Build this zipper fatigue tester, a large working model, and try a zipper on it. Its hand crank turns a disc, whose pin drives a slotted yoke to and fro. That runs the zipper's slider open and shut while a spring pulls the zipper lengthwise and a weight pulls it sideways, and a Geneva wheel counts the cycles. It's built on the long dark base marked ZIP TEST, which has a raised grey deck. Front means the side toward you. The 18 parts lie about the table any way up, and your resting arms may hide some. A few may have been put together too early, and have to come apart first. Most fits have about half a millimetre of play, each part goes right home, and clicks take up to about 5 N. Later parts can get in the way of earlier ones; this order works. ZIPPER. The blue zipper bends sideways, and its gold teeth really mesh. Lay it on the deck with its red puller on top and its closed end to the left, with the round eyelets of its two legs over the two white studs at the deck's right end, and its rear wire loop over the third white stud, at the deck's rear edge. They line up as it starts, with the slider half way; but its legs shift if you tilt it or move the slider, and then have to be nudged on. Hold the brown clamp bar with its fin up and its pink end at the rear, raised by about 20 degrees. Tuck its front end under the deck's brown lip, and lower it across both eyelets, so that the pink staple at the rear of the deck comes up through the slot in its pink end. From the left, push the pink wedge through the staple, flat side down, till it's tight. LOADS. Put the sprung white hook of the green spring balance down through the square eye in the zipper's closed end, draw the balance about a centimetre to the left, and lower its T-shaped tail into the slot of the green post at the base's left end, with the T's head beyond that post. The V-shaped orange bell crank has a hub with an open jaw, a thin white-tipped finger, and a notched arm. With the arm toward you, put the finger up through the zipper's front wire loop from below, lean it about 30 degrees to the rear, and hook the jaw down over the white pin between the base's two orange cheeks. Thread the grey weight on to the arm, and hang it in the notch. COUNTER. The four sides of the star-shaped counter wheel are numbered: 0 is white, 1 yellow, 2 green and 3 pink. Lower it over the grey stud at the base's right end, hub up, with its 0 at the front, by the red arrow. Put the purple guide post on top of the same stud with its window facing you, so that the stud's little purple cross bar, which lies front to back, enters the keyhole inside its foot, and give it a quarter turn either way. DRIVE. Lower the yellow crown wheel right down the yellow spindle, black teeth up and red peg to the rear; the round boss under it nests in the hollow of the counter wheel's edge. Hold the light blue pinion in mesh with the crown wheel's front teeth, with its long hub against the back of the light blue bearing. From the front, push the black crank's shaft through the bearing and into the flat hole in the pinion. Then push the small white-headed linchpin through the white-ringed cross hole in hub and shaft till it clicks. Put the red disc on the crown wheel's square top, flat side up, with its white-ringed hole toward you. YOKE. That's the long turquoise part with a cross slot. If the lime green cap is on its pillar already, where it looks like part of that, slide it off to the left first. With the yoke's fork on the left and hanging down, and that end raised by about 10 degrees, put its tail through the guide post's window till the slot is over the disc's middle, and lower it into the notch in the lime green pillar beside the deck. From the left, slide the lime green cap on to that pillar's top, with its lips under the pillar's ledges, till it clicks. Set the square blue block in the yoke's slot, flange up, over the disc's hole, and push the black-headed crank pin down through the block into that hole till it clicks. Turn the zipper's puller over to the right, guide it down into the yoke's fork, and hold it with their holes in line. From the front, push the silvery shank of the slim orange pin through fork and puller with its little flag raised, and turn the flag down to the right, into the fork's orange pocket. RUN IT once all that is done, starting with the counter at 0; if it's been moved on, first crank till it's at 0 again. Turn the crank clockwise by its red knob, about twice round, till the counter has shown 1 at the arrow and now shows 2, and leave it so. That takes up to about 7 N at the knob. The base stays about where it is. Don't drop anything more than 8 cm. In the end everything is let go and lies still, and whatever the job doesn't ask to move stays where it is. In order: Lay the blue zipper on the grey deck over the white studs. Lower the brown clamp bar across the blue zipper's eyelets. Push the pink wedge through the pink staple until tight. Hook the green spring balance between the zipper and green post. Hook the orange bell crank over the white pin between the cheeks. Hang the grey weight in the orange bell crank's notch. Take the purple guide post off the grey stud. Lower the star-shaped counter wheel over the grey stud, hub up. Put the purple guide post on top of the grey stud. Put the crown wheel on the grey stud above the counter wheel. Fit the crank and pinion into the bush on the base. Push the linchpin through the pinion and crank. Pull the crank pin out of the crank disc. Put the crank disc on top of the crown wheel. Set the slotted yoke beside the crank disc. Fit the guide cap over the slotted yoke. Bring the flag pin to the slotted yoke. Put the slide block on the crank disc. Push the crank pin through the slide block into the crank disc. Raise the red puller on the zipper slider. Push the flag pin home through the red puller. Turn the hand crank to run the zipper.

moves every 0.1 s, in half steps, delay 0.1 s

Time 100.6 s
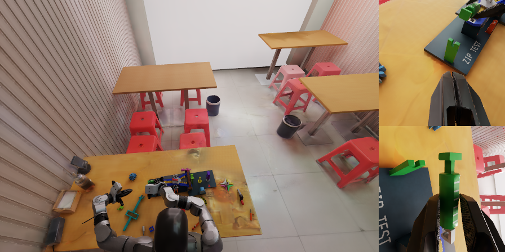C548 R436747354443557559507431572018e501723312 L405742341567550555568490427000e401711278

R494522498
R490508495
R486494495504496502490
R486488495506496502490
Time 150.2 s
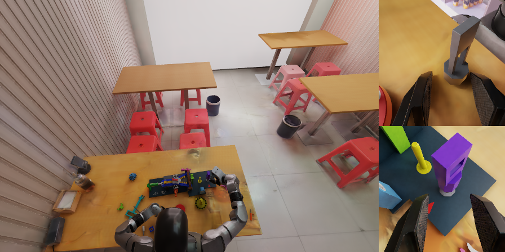C548 R525756363441570541559503581039e550718300 L475772296575550456450500413037e412731284

L502500494
L502500496500500498474
L502500496500500498474
L500500498500502498486
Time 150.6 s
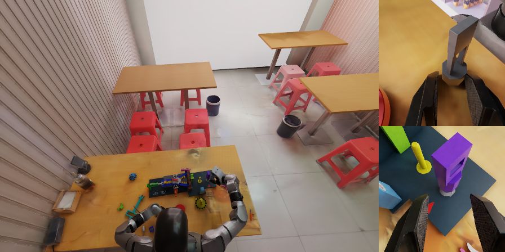C548 R525756363441570541559503581039e550718300 L475772296575550456450500413023e412731284

L500500498500502500488
L500500498500500500488
L500500500500500500488
L498494500
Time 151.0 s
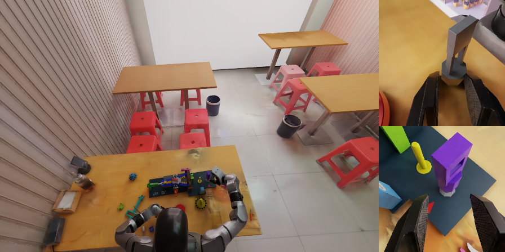C548 R525756363441570541559503581039e550718300 L475772295575549456450500414023e412731284

L498486500
L500468502
L502454504
L504454504
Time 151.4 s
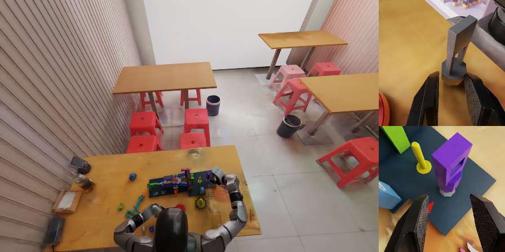C548 R525756363441570541559503581039e550718300 L475769295575550456449500414023e411730284

L504460502e487472507
L504474502e491480507
L502486500
L504494498
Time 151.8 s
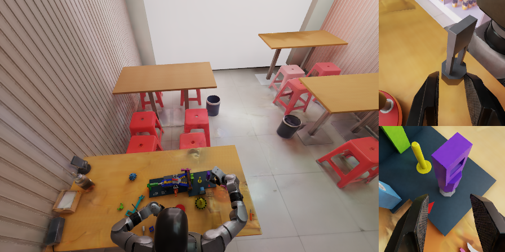C548 R525756363441570541559503581039e550718300 L475764295575550456449500414023e409726285

L502496502
L502496502
L500496504
L500496504
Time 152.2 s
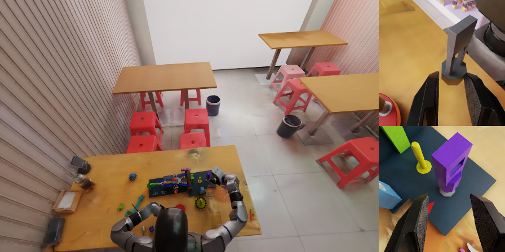C548 R525756363441570541559503581039e550718300 L475763295575549456449500414023e408726285

hold
hold
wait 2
L513488513502488496490
L526476526505476492490
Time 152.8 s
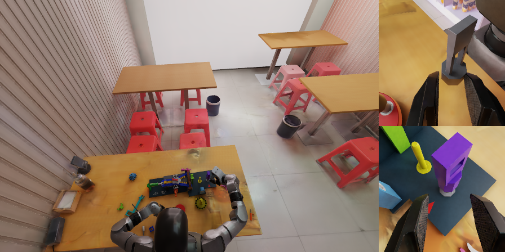C548 R525756363441570541559503581039e550718300 L475763296576549457450500413023e408726285

L549468538507460488490
L567470543507448486490
L562472551505440488490
L552472556505436488490
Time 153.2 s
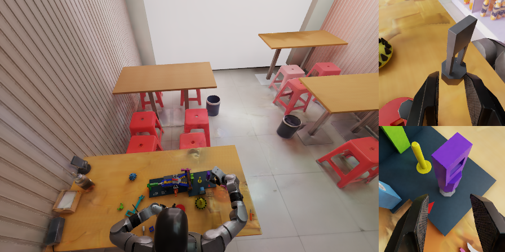C548 R525756363441570541559503581039e550718300 L483758303587546480474506404023e408726284

L529476562503432490490
L515478567501430492490
L491484570498428496490
L477490570496426498490
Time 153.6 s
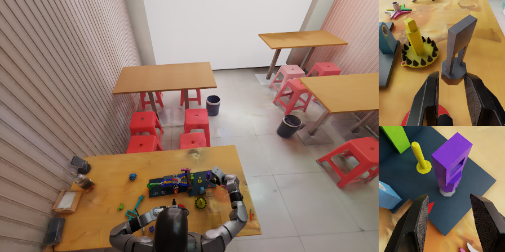C548 R525756363441570541559503581039e550718300 L488755315589542519517508402023e408727281

L455500565494424500490
L441510562490424501490
L432518549488428503490
L430526545488432505490
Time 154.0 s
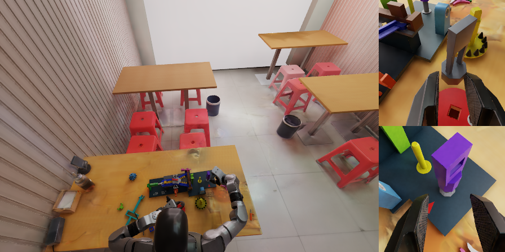C548 R525756363441570541559503581039e550718300 L479756326571545555560503420023e407729277

L451526535490450503490
L472526530492466501490e510514505
L485518517496482502490e506506506
L496510506498492500490
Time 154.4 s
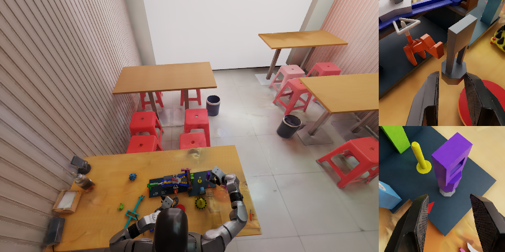C548 R525756363441570541559503581039e550718300 L470760333551550570581501441023e408731275

L504502498
L504502498
L504500498
L504500498
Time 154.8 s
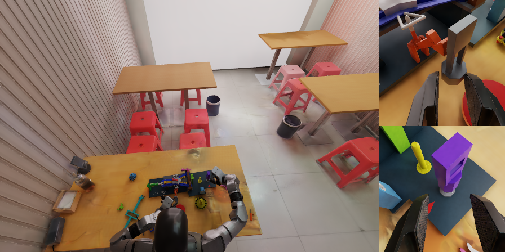C548 R525756363441570541559503581039e550718300 L469761333549551571582500443023e408732275

hold
hold
hold
hold
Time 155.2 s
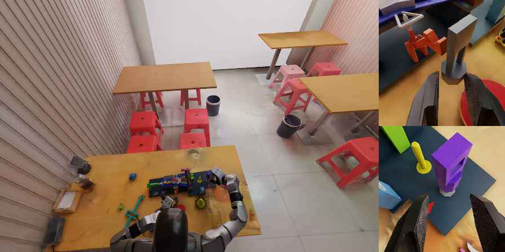C548 R525756363441570541559503581039e550718300 L470761333550551571582500443023e409732275

hold
L500498504
L498498506
L497498508
L497496512
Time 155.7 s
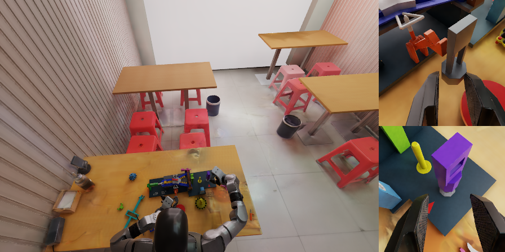C548 R525756363441570541559503581039e550718300 L470761333549550571582500443023e409732275

L497496510
L498498506
hold
hold
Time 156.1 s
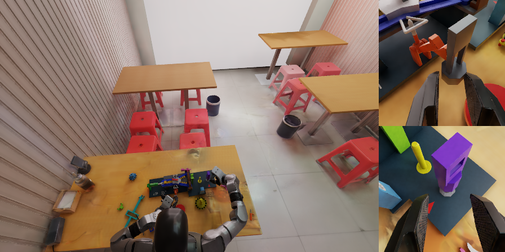C548 R525756363441570541559503581039e550718300 L469761334549550571582501443023e409732276

L498500506
L497500510
L497500510
L499500510
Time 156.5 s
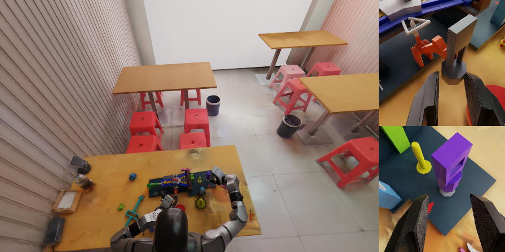C548 R525756363441570541559503581039e550718300 L469761335549550571582501443023e409732276

L499500510
L499500510
L497500510
L499498512
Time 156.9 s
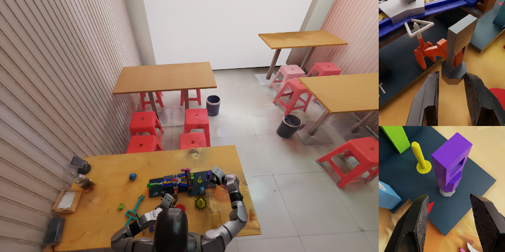C548 R525756363441570541559503581039e550718300 L469761337549550571582501443023e409732277

L499498512
L499502508
L498508504
L500510502
